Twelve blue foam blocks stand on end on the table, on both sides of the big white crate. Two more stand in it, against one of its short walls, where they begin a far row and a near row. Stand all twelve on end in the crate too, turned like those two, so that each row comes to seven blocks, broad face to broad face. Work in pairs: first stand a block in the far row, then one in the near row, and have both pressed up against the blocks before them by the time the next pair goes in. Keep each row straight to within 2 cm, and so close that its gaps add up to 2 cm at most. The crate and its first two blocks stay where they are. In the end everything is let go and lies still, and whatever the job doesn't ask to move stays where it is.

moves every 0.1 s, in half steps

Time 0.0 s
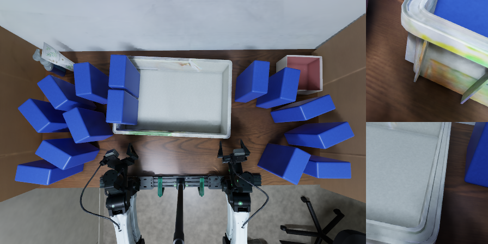C587 R560679235495533594599488510094 L426689227480553582592483534093

R512492500496502500500 L496488500499498502500
R521482501493506500500 L490474501496498502500
R538460500487510501500 L478448501495496504500
R548428499487512501500 L467416503496494507500
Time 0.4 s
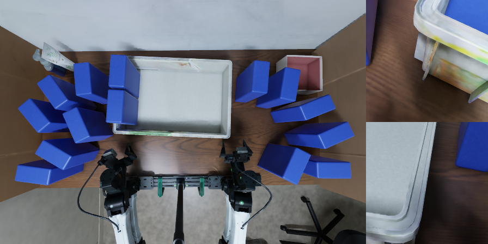C587 R565680235501542591599489504094 L423687226476557579591484539093

R554414497490512501500 L468400506497496508500
R551416494490508501500 L470402507496498510500
R550418492492504502500 L470404507498500511500
R549418491493504500500 L467404507498500511500
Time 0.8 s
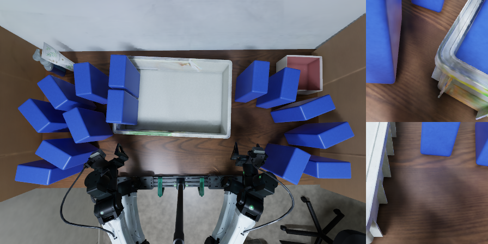C587 R577671232511553584599492492094 L417673227470560575589488545093

R547418489496502500500 L466404509500502512500
R547418489497500498500 L465404511499502513500
R551420487499502497500 L464408515497504512500
R554420487499502497500 L461410520497506512500
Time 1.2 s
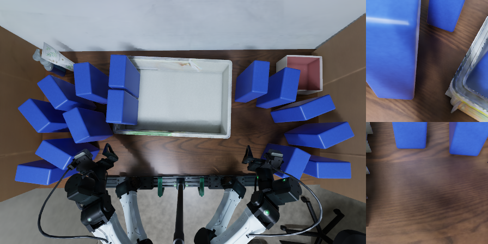C587 R586663229515560579599495485094 L411662227466561572588493547093

R554422482502502497500 L454422532496508510500
R557424481503502495500 L449432539496510510500
R557428477504502493500 L447452550495512508500
R558430475506502494500 L446464556495516508500
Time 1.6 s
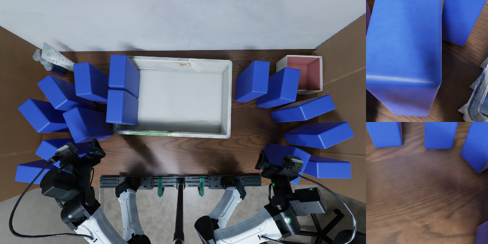C587 R598654222520564574597498475094 L401653234466565568588497547093

R558440468509504494500 L449476555497516508500
R557446463511506490500 L453482551500516507500
R554460456514506490500 L464486541500514507500
R554468452514506490500 L471478534502512508500
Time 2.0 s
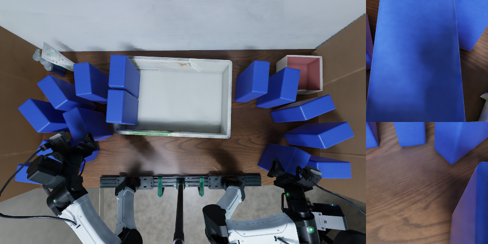C587 R608652214525564572594502465094 L393656241470568566590498543093

R549474453515506488500 L481474523505508508500
R543478458514504485500 L488472516506506509500
R534480465514502485500 L491470511507506507500
R529480473513502487500 L491470511507504507500
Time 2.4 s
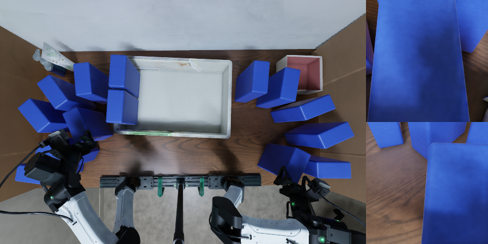C587 R615652206531561573591503459094 L392656243471569567591499541093

R521480482512500489500 L492472509506504506500
R516480486511500490500 L492472509506504506500
R515484488510500492500 L492472509506504506500
R515484488508500491500 L493472507506504506500
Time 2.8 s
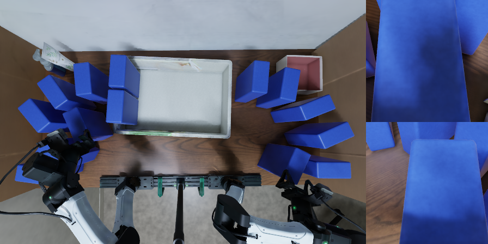C587 R618653202534558574590502457094 L391655243471568567592500540093

R514486490507500493500 L496480507504502505500
R511486493509500494500 L498488503
R510488492508502495500 L499494502
R511488490508502495500
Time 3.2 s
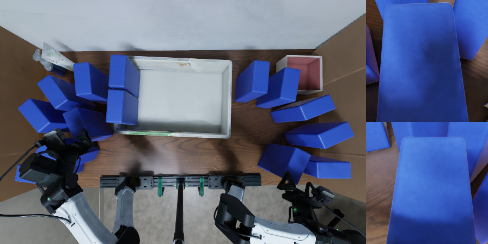C587 R620653200536557574589502455094 L391653244470566569592500540093

R510488492508502495500
R507488497508500495500
R503486502508498495500
R502488504507498497500
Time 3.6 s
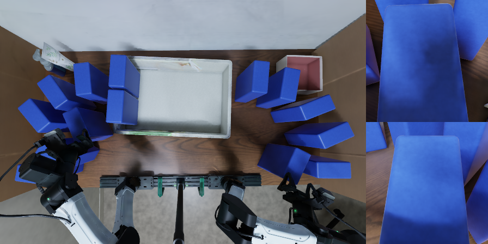C587 R620653199536556574589501455094 L391653244470566569592501540093

R502488501507500497500
R502488501507500497500
R502488501
R501490503
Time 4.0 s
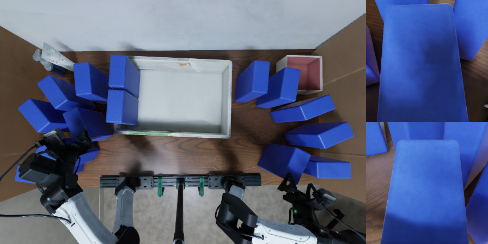C587 R620652199537555575589502455094 L391653244470566569592501540093

R502494501
R503496499
R503496499
hold
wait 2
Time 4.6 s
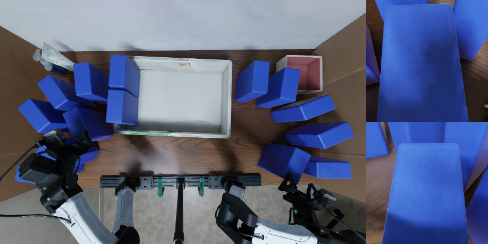C587 R620652199537554576589502455094 L391653244470566569592501540093

hold
hold
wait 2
L497514505
L493526512501498498500
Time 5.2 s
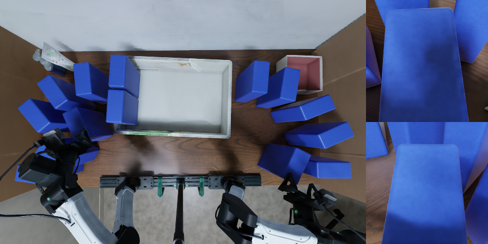C587 R621652199537554576589502455094 L390652245469564570592501540093

L490556515499494497500
L493592512494492494500
L500610504489492491500
L503608499489494491500
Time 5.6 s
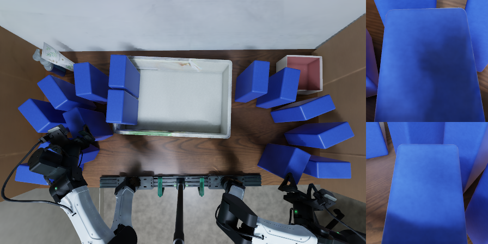C587 R621652199537554576589502455094 L388658248467562571591502541093

L504586493493494493500
L508572491493496493500
L509552489493498493487
L510540492493498493487
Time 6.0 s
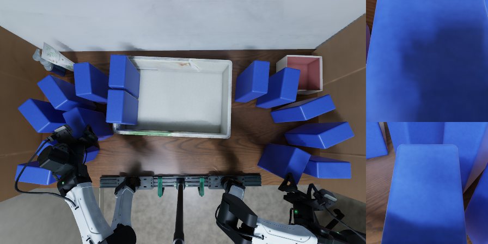C587 R621651199537554576589501455094 L387666248466563570590502543087

L510534492494498494494
L510532492494500494500
L511532490494500494500
L509532489494500494500
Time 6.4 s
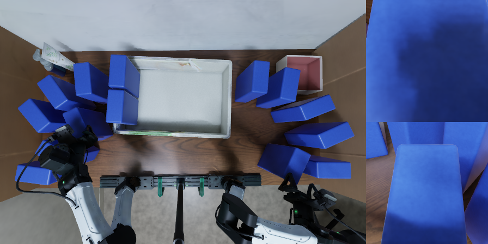C587 R621651199537554576589501455094 L387668248466564569590501543081

L507518493495500497475
L505500496497500498475
L504492498498500499486
L501488498498500499489
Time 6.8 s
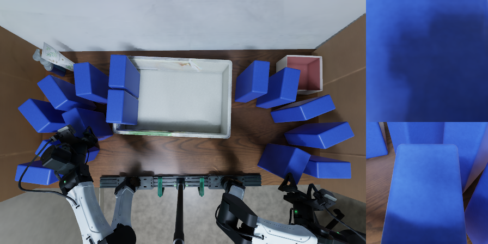C587 R621652199537554576589501455094 L388669248467565568590501543068

L501470498498500499489
L501456498498500499489
L504418500502500504490
L507382504505500510490
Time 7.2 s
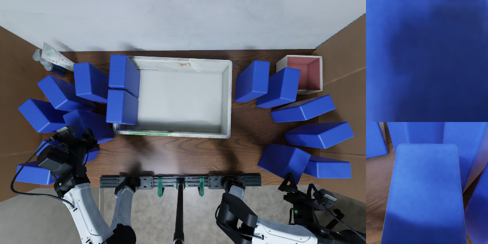C587 R621652199537554576589501455094 L389668246469570564590500543067

L514344509512500519490
L516318508518498523490
L511358502518498521490
L514358497519498522490
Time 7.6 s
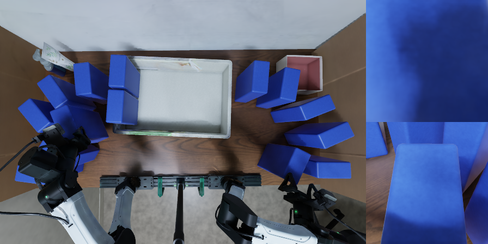C587 R621652199537554576589501455094 L393647247466567566591505542067

L526358493516498520490
L536332495518500523490
L537316497526500526490
L538322500526502526490
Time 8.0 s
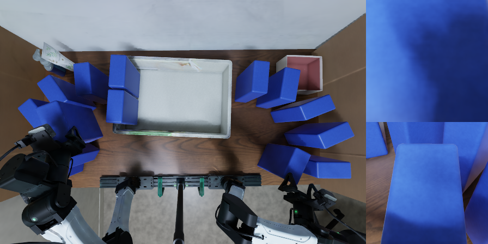C587 R621652199537554576589501455094 L401625247463559571592511539067

L537334502524502525490
L541348517524504522490
L544358528525504521490
L546384532524504515490
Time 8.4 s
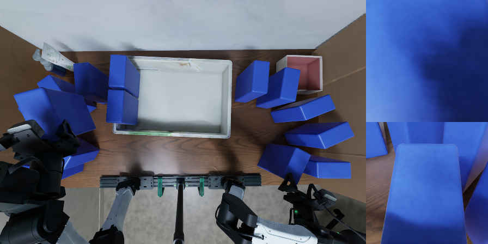C587 R621652199537554576589501455094 L410604253463548580593516533067

L546406529520504510490
L552428523515504507490
L556436524516504505490
L560446521515504502490
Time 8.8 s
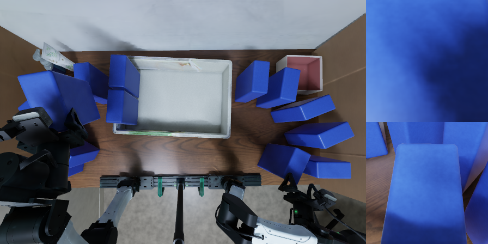C587 R621652199537554576589501455094 L422597260469543584595518526067

L561452520514504500490
L561460520511502498490
L561464520512502496490
L561470520510502495490
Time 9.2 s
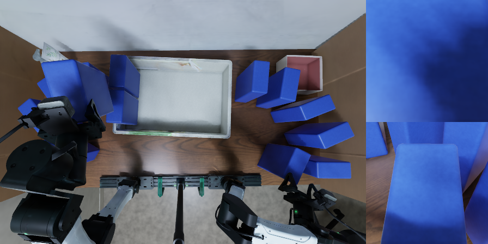C587 R621652199537554576589501455094 L435595266475543587597517519067

L561472520510502495490
L560474521510502495490
L559480523509502494490
L558488525507502493490
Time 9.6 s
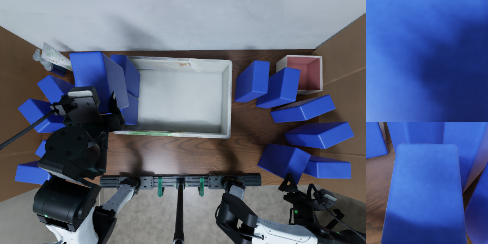C587 R621652199537554576589501455094 L448597272481544588598515513067

L557492526507502493490
L552500530504502493490
L547504534504502493490
L538512538503500495490
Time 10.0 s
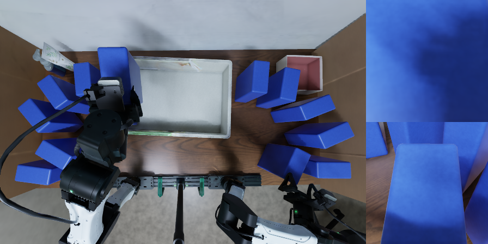C587 R621652199537554576589501455094 L459603278486548587599514508067

L532520539502500494490
L525532539498500496490
L523548543494502498490
L520560546491504499490
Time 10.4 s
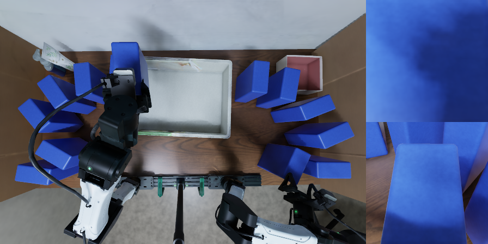C587 R621652199537554576589501455094 L464610286487550586599513507067

L516566546490504501490
L510566544490504501490
L505564544492504502490
L498566544492502502490
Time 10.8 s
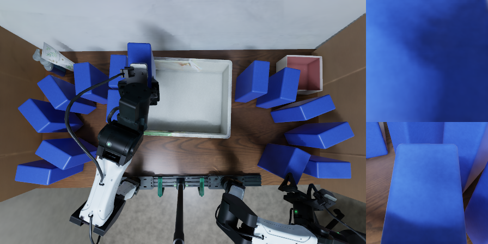C587 R621652199537554576589501455094 L468623293490555583599513503067

L491568544491502504490
L488570542491502506490
L488570542491502506490
L485570538491502506490
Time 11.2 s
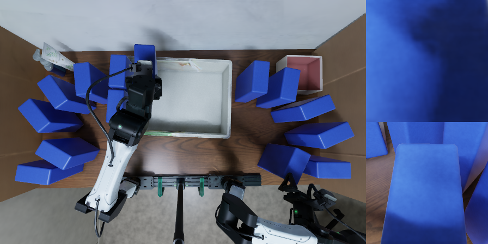C587 R621652199537554576589501455094 L468636299490560579599515502067

L485572538493502507490
L481570533493502507490
L478564527493502507490
L478552524496502507490
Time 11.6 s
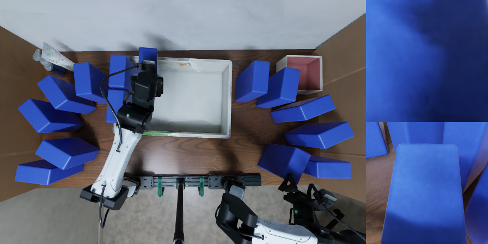C587 R621652199537554576589501455094 L467649304489563576599517500067

L478538519498502506490
L481524514
L481520512498502506490
L481516512
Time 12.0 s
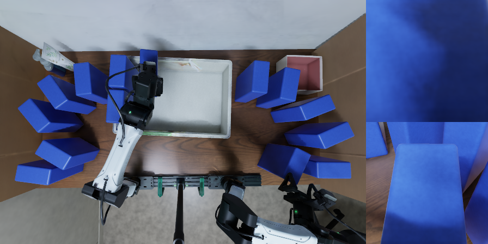C587 R621652199537554576589501455094 L466654306489564576598518499067

L481516512
L482516510
L483512508
L483512508498500503490
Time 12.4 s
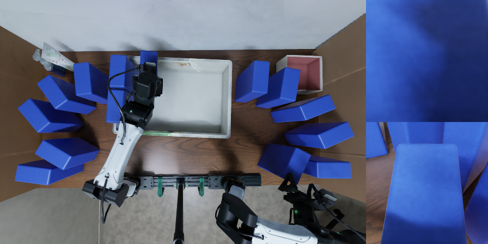C587 R621652199537554576589501455094 L466657306489565575598519498067

L480512509
L480508509
L481502507
L484498506
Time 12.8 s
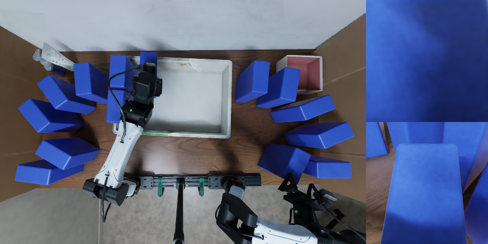C587 R621652199537554576589501455094 L465659306489566574598519498067

L487496506
L487496506
L488496504
L492496505
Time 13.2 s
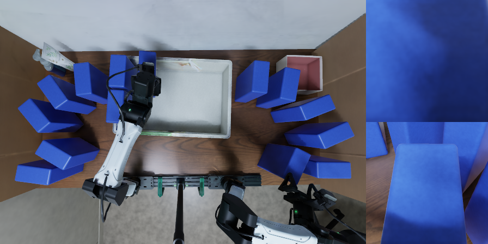C587 R621652199537554576589501455094 L463659307488565575598520498067

L496496502
hold
hold
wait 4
L488502504
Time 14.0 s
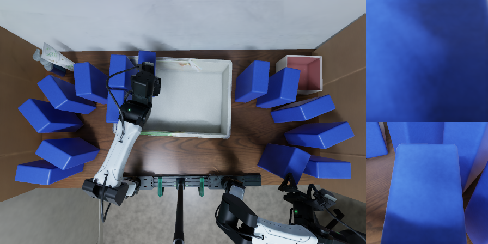C587 R621652199537554576589501455094 L463659307488565575598520498067

L477506507
L465520506503500499490
L461532501
L471536493
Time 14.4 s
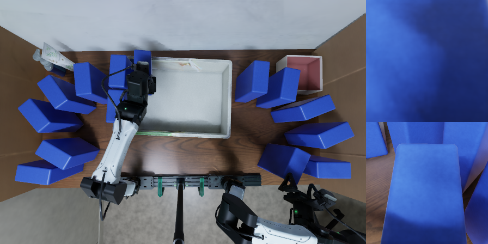C587 R621652199537554576589501455094 L457663309487564576598519500067

L484526492
L494516491
L495510490
L499500490
